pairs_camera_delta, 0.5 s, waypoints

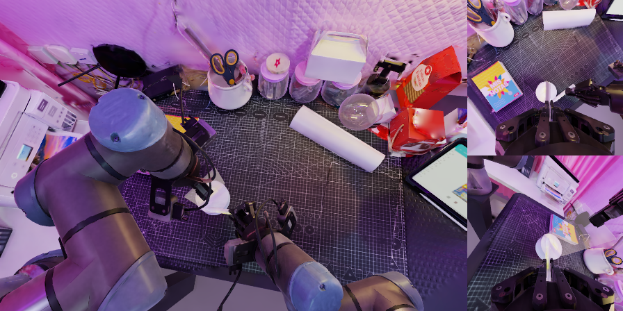R 3 153 647, -41 -20 89, 4 -98 -20, 10. L -81 66 570, 15 36 92, 69 63 -35, 5. Camera 809, -9 -33 -94

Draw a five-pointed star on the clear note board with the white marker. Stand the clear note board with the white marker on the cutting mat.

R: position x=-26 y=-3 z=+74 rotation rx=-7.3 ry=-6.1 rz=-16.7 grip=-10 | L: position x=+5 y=+18 z=+54 rotation rx=+3.3 ry=+7.2 rz=+21.8 grip=-5
